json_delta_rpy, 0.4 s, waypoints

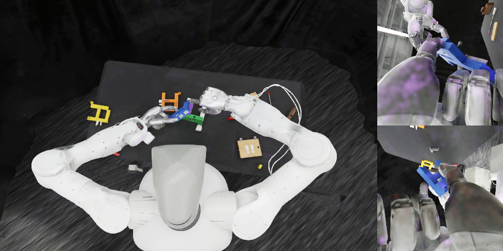R 440 -51 310, 24 48 -85, -47 -71 -53, 38, tips -48 -73 200, -45 -120 200, -24 -78 98, -3 -82 92, 18 -87 80. L 398 44 276, -7 -99 -9, 80 -1 -59, 50, tips -50 64 199, -50 126 200, -25 75 101, -5 78 96, 15 80 86. Camera 42 -27 1288, 30 1 -96, 2 -100 -1

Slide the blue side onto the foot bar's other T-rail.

{"right": {"position": {"x": -1.2, "y": 5.3, "z": 1.5}, "rotation": {"roll": 0.4, "pitch": 0.0, "yaw": 0.0}, "grip": 0.39, "thumb": {"thumb_x": -0.3, "thumb_y": 0.4, "thumb_z": 0.1}, "index": {"index_x": 0.3, "index_y": 0.8, "index_z": -0.2}, "ring": {"ring_x": 0.0, "ring_y": -0.1, "ring_z": -0.1}}, "left": {"position": {"x": -2.9, "y": -4.9, "z": 1.3}, "rotation": {"roll": -1.0, "pitch": -0.1, "yaw": -1.2}, "grip": 0.05, "little": {"little_x": 0.0, "little_y": 0.1, "little_z": -0.1}}}
